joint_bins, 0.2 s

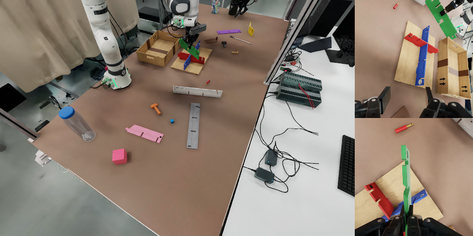R joints 55 4 -11 -125 0 130 73, 391 -143 213, 2 1 -100, -47 -88 -1, 7. L joints 14 25 -26 -91 -29 92 62, 545 289 304, -42 -57 -71, -77 -19 61, 60. Camera 852 -1152 858, -30 50 -81, 88 48 -2

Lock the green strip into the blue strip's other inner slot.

131 149 138 158 129 119 119 0 128 128 128 128 128 128 128 172
